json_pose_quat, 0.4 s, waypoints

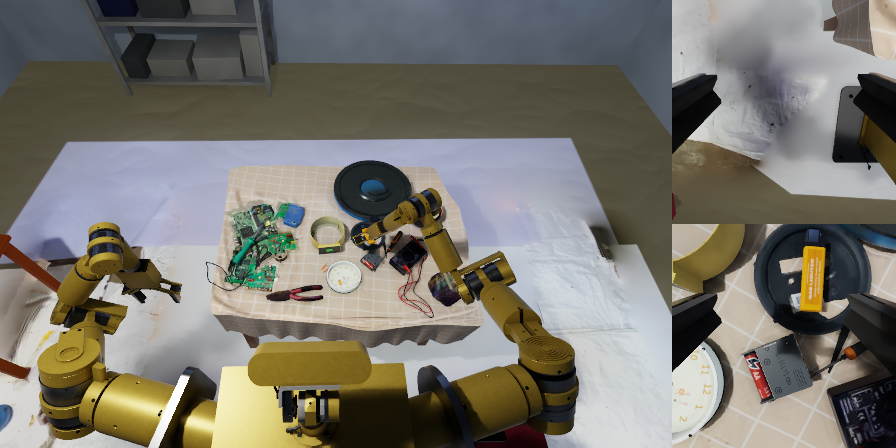R 604 -176 91, 37 18 -91, 41 -91 -1, 85. L 348 482 137, 0 0 -100, 0 -100 0, 91. Camera -143 -17 1248, 57 -3 -82, -2 -100 2
{"right": {"position": [0.604, -0.176, 0.091], "rotation": [0.048, -0.956, -0.203, -0.206], "gripper": 0.085}, "left": {"position": [0.348, 0.482, 0.137], "rotation": [0.000, -1.000, 0.002, 0.002], "gripper": 0.091}}

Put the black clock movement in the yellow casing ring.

{"right": {"position": [0.551, -0.191, 0.061], "rotation": [0.083, -0.903, -0.369, -0.206], "gripper": 0.086}}
